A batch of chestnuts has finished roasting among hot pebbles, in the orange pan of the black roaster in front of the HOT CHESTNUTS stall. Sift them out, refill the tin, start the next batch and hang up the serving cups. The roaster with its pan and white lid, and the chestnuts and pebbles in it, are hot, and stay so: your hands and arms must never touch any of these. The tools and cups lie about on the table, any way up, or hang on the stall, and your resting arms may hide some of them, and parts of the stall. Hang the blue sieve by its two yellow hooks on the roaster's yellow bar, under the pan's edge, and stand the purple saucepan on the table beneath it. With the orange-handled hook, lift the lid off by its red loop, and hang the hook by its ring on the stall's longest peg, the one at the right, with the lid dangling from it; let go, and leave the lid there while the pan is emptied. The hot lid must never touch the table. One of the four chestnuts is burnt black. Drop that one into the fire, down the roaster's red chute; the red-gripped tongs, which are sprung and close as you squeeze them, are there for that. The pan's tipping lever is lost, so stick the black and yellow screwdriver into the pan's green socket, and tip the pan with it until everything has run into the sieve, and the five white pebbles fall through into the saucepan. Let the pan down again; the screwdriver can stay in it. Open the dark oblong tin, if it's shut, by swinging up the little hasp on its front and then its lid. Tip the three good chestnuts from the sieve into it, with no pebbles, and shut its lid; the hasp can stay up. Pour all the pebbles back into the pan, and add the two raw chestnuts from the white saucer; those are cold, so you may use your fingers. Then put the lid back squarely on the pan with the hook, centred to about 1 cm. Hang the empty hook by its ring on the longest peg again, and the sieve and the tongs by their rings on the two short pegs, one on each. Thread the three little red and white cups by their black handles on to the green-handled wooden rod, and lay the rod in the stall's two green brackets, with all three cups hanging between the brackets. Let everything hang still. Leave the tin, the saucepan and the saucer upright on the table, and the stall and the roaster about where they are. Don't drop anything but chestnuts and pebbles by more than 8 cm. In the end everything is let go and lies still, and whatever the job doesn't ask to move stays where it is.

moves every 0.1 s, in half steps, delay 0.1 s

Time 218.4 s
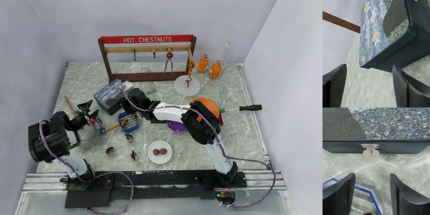C558 R458719388438556555569506572040 L424708381559511580542580458056

R485492508506500502500 L496474502513500503500
R488490505506500502500 L496476502511500502500
R488484505506500505500 L497480500509500502500
R486480507506500505500 L499482502507500501500
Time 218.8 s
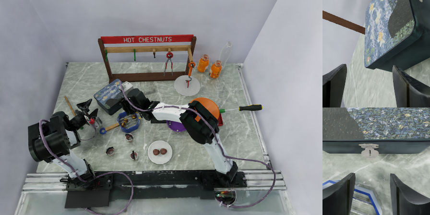C558 R457721388439557555569506572040 L424707382558509581542582461056

R486480507506500505500 L500488500
R486480507506500505500 L500492500
R488480505506500505500 L500496500
R489484504506500505500
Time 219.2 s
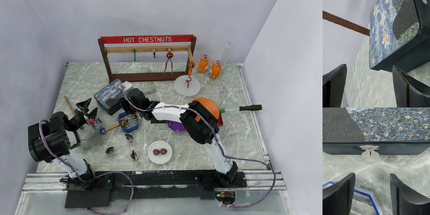C558 R457720388438556555569506572040 L424705382558507581542583463056

R492488503
R496492505
R499496504
hold
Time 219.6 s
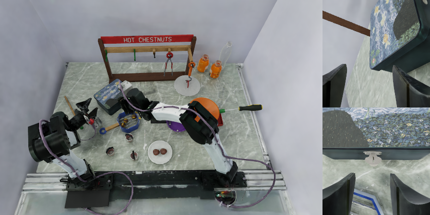C558 R456719388437554556569506572040 L424705382558507581542583463056

hold
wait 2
R500504503
R496508505
R493510508
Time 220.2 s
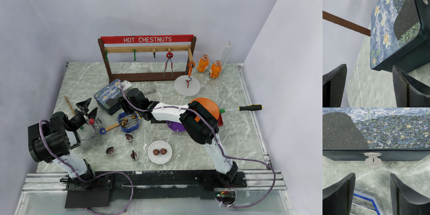C558 R455718389437554556569506572040 L424705382558506581542583463056

R492510509500500497500
R493510508
R493510508
R496512505
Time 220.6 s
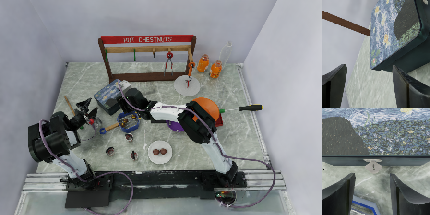C558 R453719390437553557569506572040 L424705382558506581542583463056

R496516505
R498516506
R496516505
R496516505
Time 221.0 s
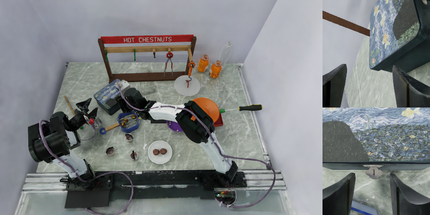C558 R452721391437553557569506572040 L424705382558507581542583463056

R496516505
R500514503
R503512500
R507510498498500493500
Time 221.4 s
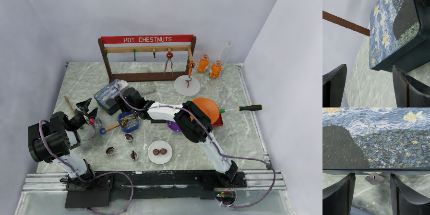C558 R450722392437553557569506572040 L424705382558507581542583463056

R507508498
R510514495497500492460
R514520491495500490460
R512510492492500491475
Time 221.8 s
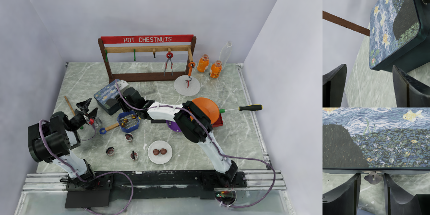C558 R451722393437553557570505572024 L424705382558507581542583463056

R512500492492500491478
R512492492491500489478
R509484492492500491478
R508476494492500491490
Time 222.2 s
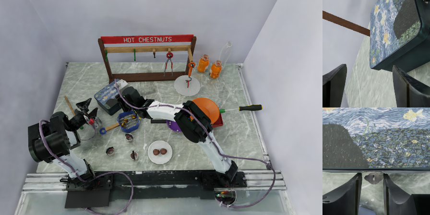C558 R451722392439557555570505572023 L424705382558507581542583463056

R505468497494500492490
R503462500495500496490
R502458501495500496490
R502458501
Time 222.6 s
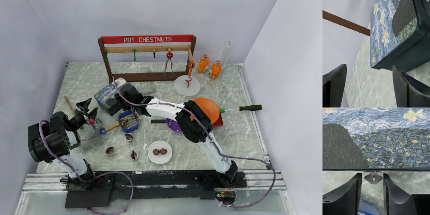C558 R452720392442561554570504571023 L423705382558507581542583463056

R499456502497500497490
R497460503497500497490
R497460503494500498490
R498466506494500498490
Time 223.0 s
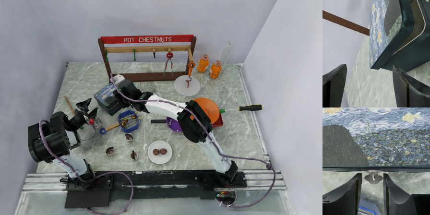C558 R451714393443563553570504571023 L423705382558507581542583463056

R499476504494500495490
R493476508494500498490
R486468509497500500490
R491474508
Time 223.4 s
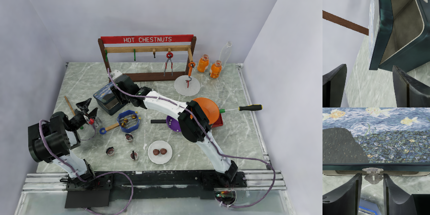C558 R449708394443564552570504571023 L423705382558507581542583463056

R495484503
R501496498
hold
hold
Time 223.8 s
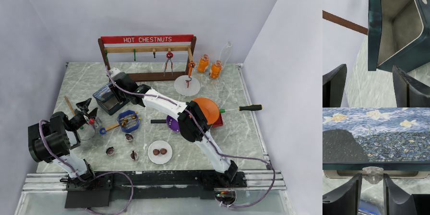C558 R448706395443564552570504571023 L423705382558507581542583463056

hold
hold
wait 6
R502496501 L506496511507498504490
R500496503 L513492522512494508490
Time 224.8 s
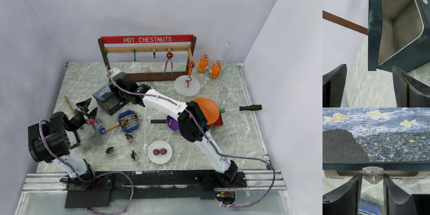C558 R448706395444564552570504571023 L423705382558507581542583463055

R500496503 L522498527510496506493
L526510525505498504500
L520510523
L515508526
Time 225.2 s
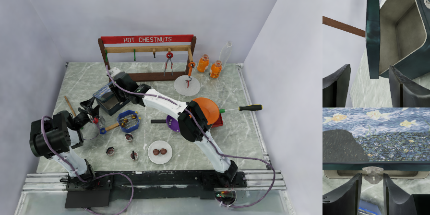C558 R448706395443564552570504571023 L427705384558506581539586466046

L512502526
L510498528
L506494527
L507492525
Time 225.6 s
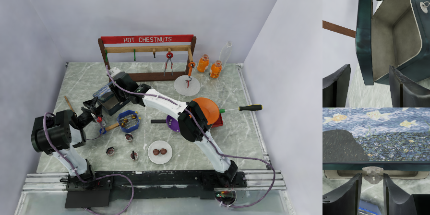C558 R448706395443564552570504571023 L429707387557507582539586466046

L510496522503500497500
L513496522
L510496519
R500500500502500501520 L505494515
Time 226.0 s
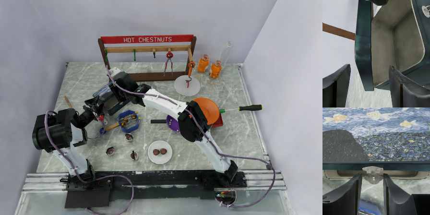C558 R448706395443564552570504571023 L431707388557507582539586466046

R500500500502498501520 L501492514
R500500500502498501519 L499494513
L501494511
R503502500 L501494511
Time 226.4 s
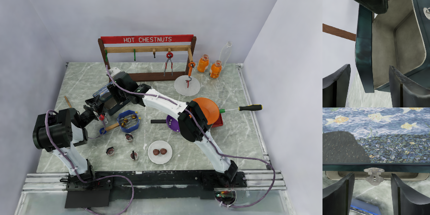C558 R447705395442563552570505572042 L431707389557507582539586466046

R504504498 L502496510
R505506497 L502496507
R505504497
R504498498
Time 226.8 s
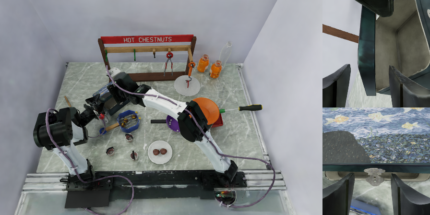C558 R447707395442563552570505572042 L432707390557505582539586467046

R502490501 L500498500500502500460
R500488500 L500500500500502500460
R500488500 L500500500500502500466
R500488500 L498502499500500500485
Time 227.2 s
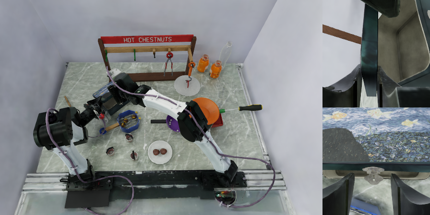C558 R448707395443564551569505572042 L432706390557505582540586467016

R500490500 L498500499500500500485
R500490500 L498500499500500500485
R500490500
R500490500
R500490500
R500492500
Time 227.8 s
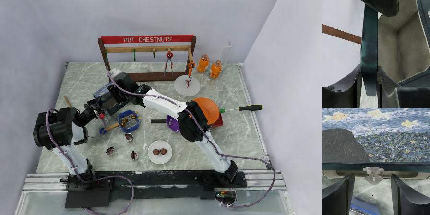C558 R448707395442563552569505572042 L432706390557505582540586467016

hold
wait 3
R508492491
R519480482
R529462472497502500500 L504510495494502498490
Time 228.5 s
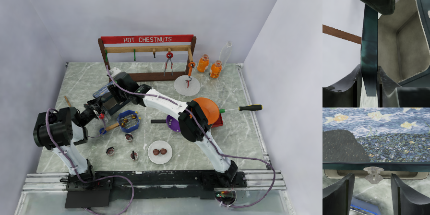C558 R448706394442563552569505572042 L432706390557505582540586467016

R532442467 L505520494487504494490
R537434466499504507540 L507522492479504487490
R548446463498508509540 L508522491472504481490
R566470464493512508534 L505516491466504475490
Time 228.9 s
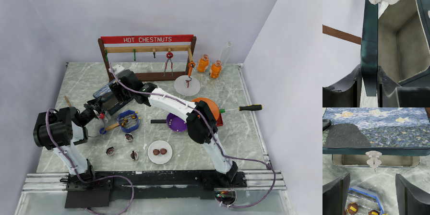C558 R454696390441562552569505572067 L432706391558505581540585466016

R575484472492516509508 L504512490464504471490
R574492482492518509505 L502512489464504471490
R577492488491520511500 L501512490466502473490
R577488488492520512500 L501510490466502473490
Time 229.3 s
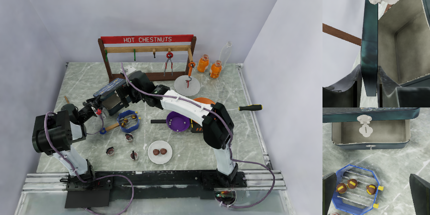C558 R466691384442562554573509568088 L431704391559507581546579460016

R580490485492520512500 L501508490466502473490
R557494489494516510500 L502512489470502477490
R556494490494516510500 L502512489470504477490
R560498489492516509500 L501510490470504477490
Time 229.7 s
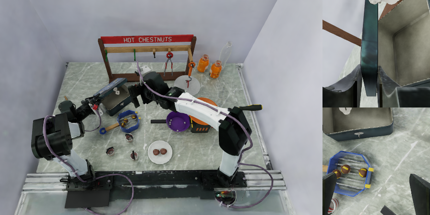C558 R478687382444560557577514562088 L430702392559508580552572454016

R575506481488518508500 L501506490470504474490
R559504487489516506500 L502508489472502478490
R558498485489514509500 L502508489473502476490
R562506480486514507500 L501506490471502475490
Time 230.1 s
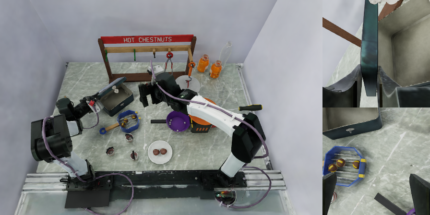C558 R489683380445558560581519556088 L429701393560510579557565449016

R579518473483516504500 L499504492470502474490
R560516480486512504500 L501506490473502476490
R559514477485512505500 L501506490473502476490
R564518476483512504500 L499504489473502476490
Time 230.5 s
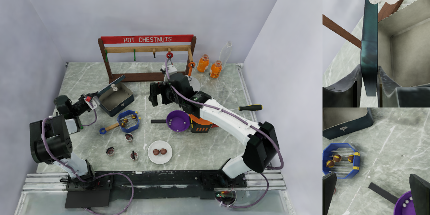C558 R500679378446555564583523550088 L428699394561511579561557445016

R579524470479514503500 L498502490470502474490
R561524476480512501500 L501504490474502478490
R559520475482510503500 L499504489473502476490
R561524473480510504500 L498504490473502476490
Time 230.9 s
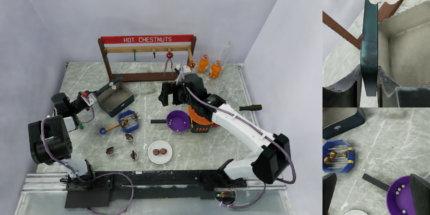C558 R511675376448554566585528544088 L426698395561512578565549442016

R576530468476512503500 L497502492471502472490
R558528476480510501500 L501504490474502478490
R555522474480508504500 L499504492474502478490
R556526472479508503500 L498504493474502478490
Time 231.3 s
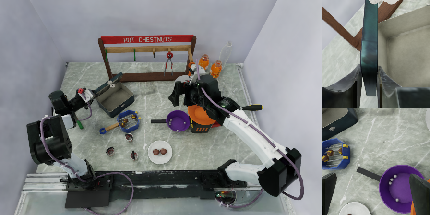C558 R523672373450553569587533538088 L425697396562513578568540439016

R571530467475510505500 L495502493474502475490
R581520467476512506500 L494502495473502474490
R578516465476510509500 L494502498473502474490
R574520464474508509500 L493502499474504475490
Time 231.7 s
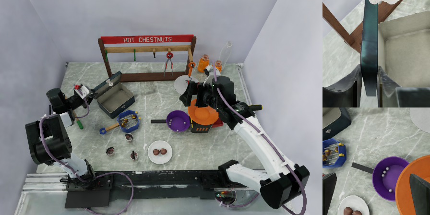C558 R535668370453552571587538531088 L424696396563514577572529436016

R571524464472506508500 L492502501474504475490
R568526464472506508500 L492502501475504473490
R567520466474504509500 L492502501475504473490
R567510466477502512500 L492502501475502473490
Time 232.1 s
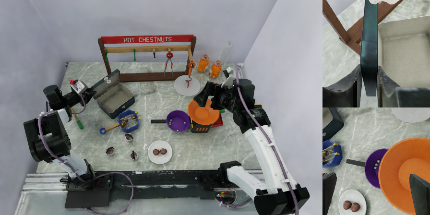C558 R550666367457553573588544520088 L421696398564515576574516435016

R567500468480502511500 L493502502475504473490
R564490469483502514500 L493502502474504475490
R563486473485502514500 L492502503474504475490
R561486476485502514500 L492502501476504476490
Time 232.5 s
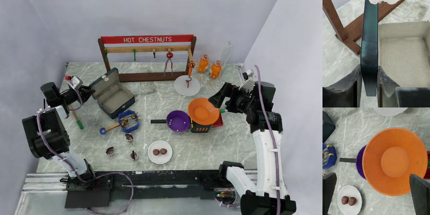C558 R565664364462554575587548509088 L419696400565515575575504434016

R551490481485500514500 L492502501480504477490
R539494486485498514500 L494502498483504480490
R517504493487494512500 L498502496486504485490
R513508498487494512500 L497500497488502487490
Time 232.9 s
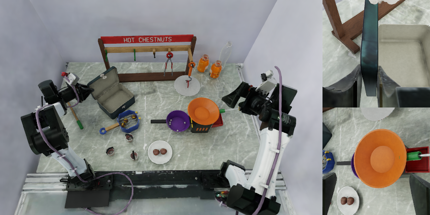C558 R576659361467553578586550503088 L417696402566516573575494434016

R513506501487496512500 L496500499489502488490
R517502502489498512500 L494500500491502489490
R519500503491500511500 L493500502492502491490
R513502503491498511500 L493498502494502492490
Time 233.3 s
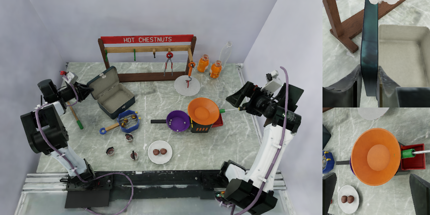C558 R580659360467554577586552500088 L417696403566516573575489434016

R512504505491498511500 L493498502495502493490
R512502505491498511500 L493498502495502493490
R512504505489498512500 L492498501495502493490
R510504506489498512500 L492498501497502495490
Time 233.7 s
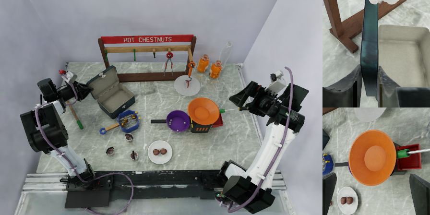C558 R582658360469554578585552498088 L416696404567516573574487435016

R505506507492496512500 L493496499
R498508506492496512500 L494496498
R496508505492494512500 L496496499
R495508506491494511500 L496496499
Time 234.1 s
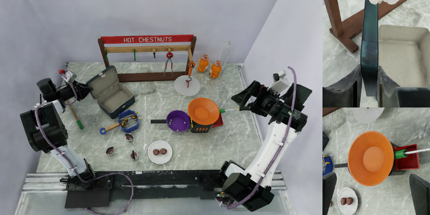C558 R584658360470554578585552497088 L416696404567516573574486434016

R495510506491494511500 L496496499
R496508505492496509500 L496498499
R496506502495498506500 L497498497
R496502499 L503496497
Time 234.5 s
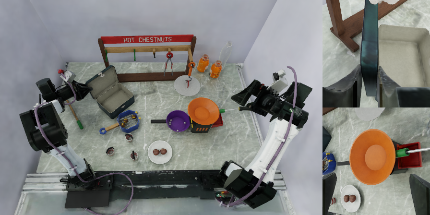C558 R584659361466556576583556496088 L415696404567516573574485435016

R496496499 L503498497
R500496500 L504498498
L504496498
L503496500
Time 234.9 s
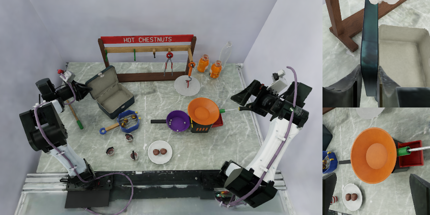C558 R584659361466556575583556496088 L415696404567515572574484434016

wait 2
L504500495500502500535
L507504492498504499535
L494504479496504499532
L481506467
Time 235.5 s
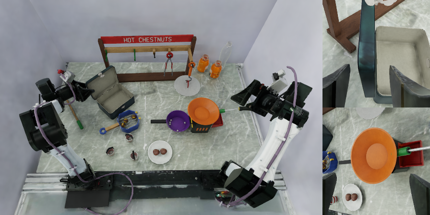C558 R584659361466556575583556496088 L415696403569514571572483433049

L455498461493492499506
L436488458494484500506
L458488460486478495500
L485496466479474490500
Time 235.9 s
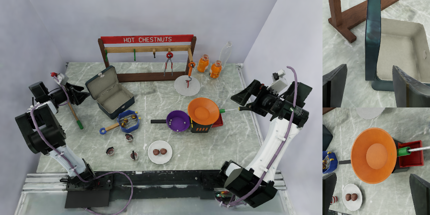C558 R584659361466556575583556496088 L408696398567515573574478437055

L513510469469470484500
L520532467459464477500
L519542472453460475500
L515540476454458476500
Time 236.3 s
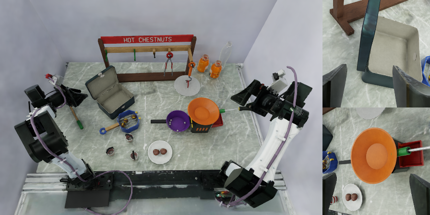C558 R584659361466556575583556496088 L408695393560518578578465448055

L514540478453456478500
L514540475453454478500
L512540474453454478500
L513546469452454476500
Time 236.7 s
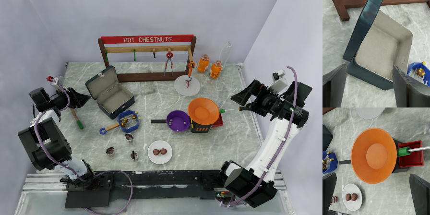C558 R584659361466556575583556496088 L411697390550527582579448468055

L512550468450454475500
L513552466447454475500
L512554465447454475500
L513554464447454475500
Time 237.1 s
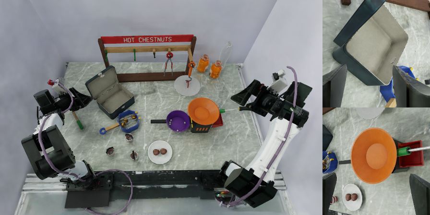C558 R584659361466556575583556496088 L414699387541537584575434492055

L513556461447454475500
L513558458446454477500
L511556457446454477500
L511556457447454478500
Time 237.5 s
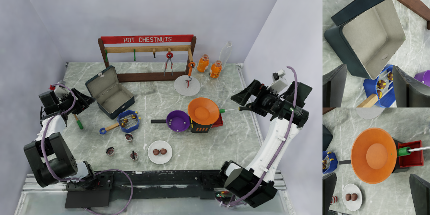C558 R584659361466556576583556496088 L417702383533548581565426518055

L511558457447456478500
L511558454447456478500
L511558454447456478500
L511554454449456479500
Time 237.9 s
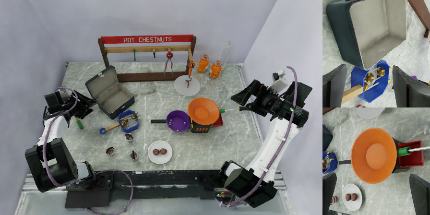C558 R584659361466556576583556496088 L420705379527560575549424543055

L510548455449456482500
L508546457449456482500
L507542458451458484500
L506536460452458482500
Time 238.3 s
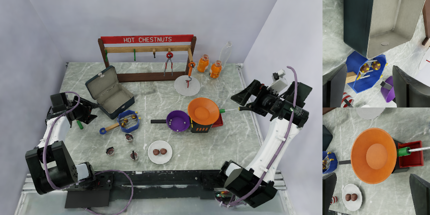C558 R584659361466556576583556496088 L424710373525572565530431566055

L505530464455458485500
L506528466455458485500
L507530464454460486500
L506530463452460485500
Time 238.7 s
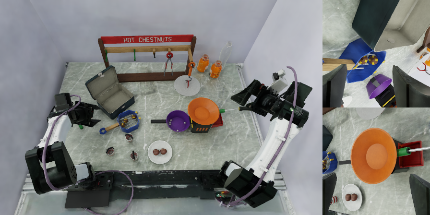C558 R584659361466556576583556496088 L427712368525580554510442581055

L506534463452460485500
L507538461451462484500
L510540458448462484500
L510538458448462484500
